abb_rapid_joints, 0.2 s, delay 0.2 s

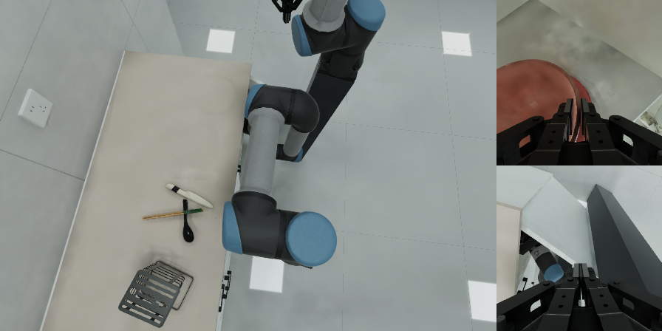R joints -238 -94 145 -120 -88 3, 238 -443 588, -16 33 -93, -88 -48 -1, 1. L joints -261 16 77 -204 -47 -39, 382 -164 93, 71 -15 -68, -44 -86 -27, 9. Camera 134 373 1371, 8 -26 -96, -95 -30 0
T_ROB_R: MoveAbsJ [-237.9,-93.8,144.9,-119.9,-88.1,3.1], vmax, fine, tool0;
T_ROB_R: g_MoveTo 1.1;
T_ROB_L: MoveAbsJ [-261.1,16.0,76.8,-203.8,-46.9,-39.5], vmax, fine, tool0;
T_ROB_L: g_MoveTo 8.5;

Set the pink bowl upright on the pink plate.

T_ROB_R: g_MoveTo 0.0;
T_ROB_L: MoveAbsJ [-258.3,19.3,70.4,-202.5,-47.9,-36.0], vmax, fine, tool0;
T_ROB_L: g_MoveTo 0.0;
